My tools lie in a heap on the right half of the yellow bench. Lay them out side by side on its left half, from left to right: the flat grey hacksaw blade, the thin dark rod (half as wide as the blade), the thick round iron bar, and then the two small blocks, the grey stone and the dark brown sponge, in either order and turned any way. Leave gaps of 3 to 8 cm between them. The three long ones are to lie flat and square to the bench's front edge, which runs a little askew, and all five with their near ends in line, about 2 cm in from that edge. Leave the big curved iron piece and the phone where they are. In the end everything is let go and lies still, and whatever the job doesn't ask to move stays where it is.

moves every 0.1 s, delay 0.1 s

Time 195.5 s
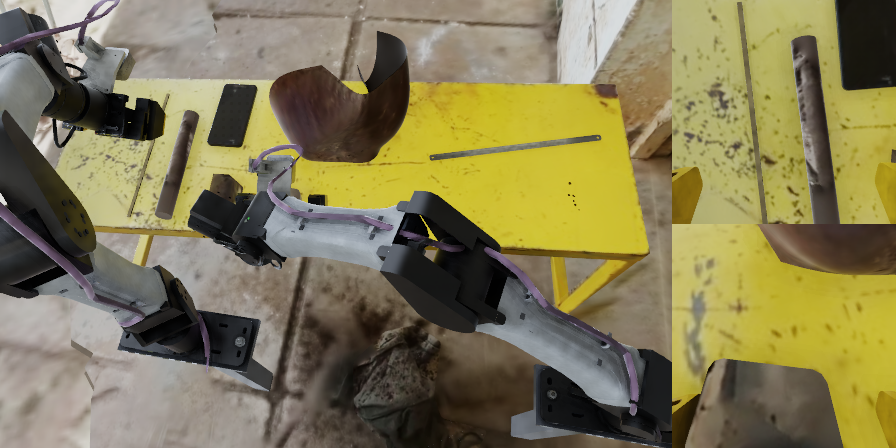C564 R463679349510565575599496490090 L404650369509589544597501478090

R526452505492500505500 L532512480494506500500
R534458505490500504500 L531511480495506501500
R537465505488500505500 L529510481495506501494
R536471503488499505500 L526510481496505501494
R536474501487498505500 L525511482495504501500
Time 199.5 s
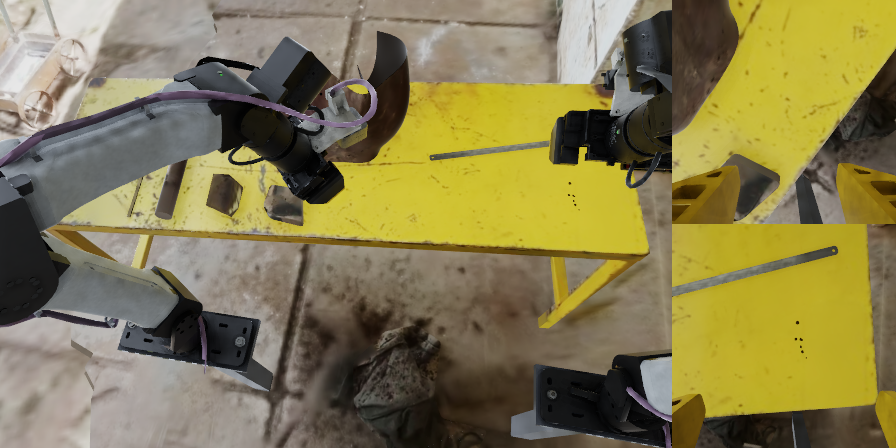C564 R577643338509590542599497486090 L484653341532593518550499413045

R511491490502494503500 L542502500502515499495
R512489490503495503500 L546504501502516499493
R510489491503495503500 L545505503502516498494
R509489491503494503500 L547506505502515498500
R504491494502494503500 L535506504502512498500
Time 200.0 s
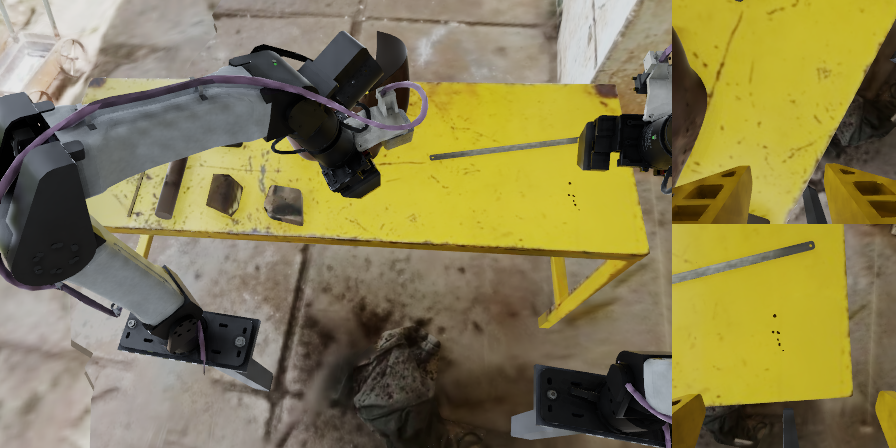C564 R585641335509590542599497486090 L499653341535593513535500406037

R501491495503494503500 L535507506501511498495
R500491495503494503500 L537509509501511498495
R502489495504495503500 L544511513501512497500
R501490497504496503500 L534511508501510498500
R496491499504495503500 L532513510501509498500
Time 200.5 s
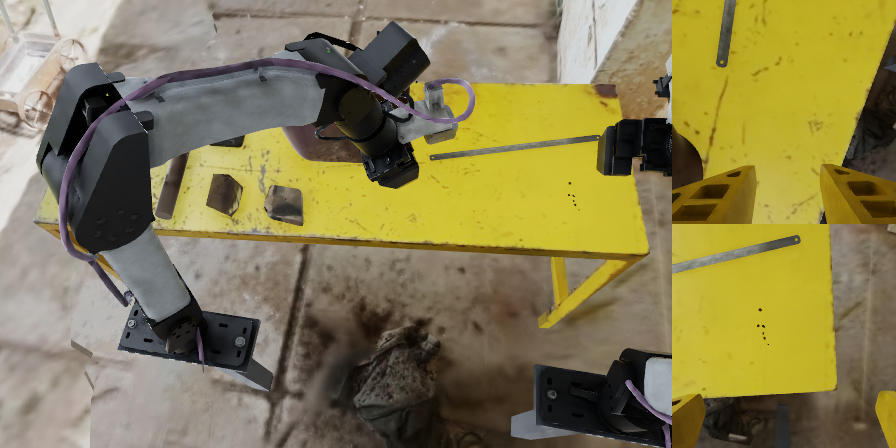C564 R590640333508591541599497487090 L514655345539592509523500403033

R492492501504495503500 L533512514501509497500
R492492501504495503500 L541515519501509496500
R492492501504496503500 L531515513501507498500
R492492501504496503500 L529517514501506498500
R494493501503497502500 L530517517501506497500
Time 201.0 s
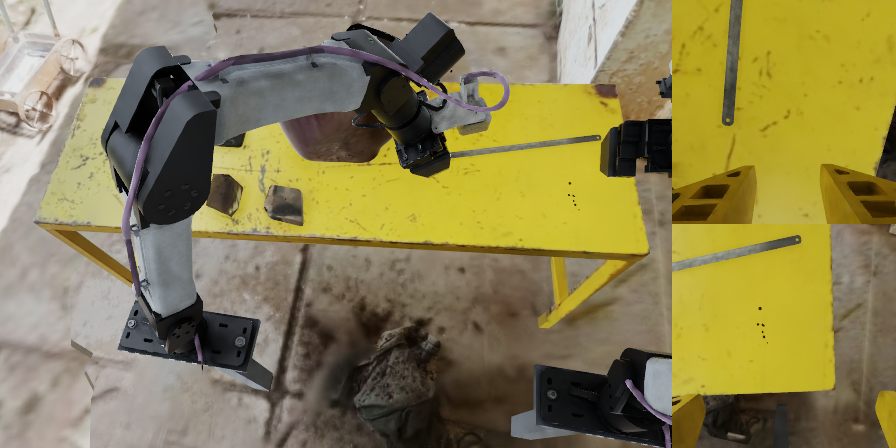C564 R589639333506590542599498489090 L525659351542590508518500402033

R496495501502498502500 L537518523501506496500
R497497501 L527518516500505498500
R499498501 L525520516500505498500
R500498501 L526519517500505498500
R501498501 L528518519500505497500
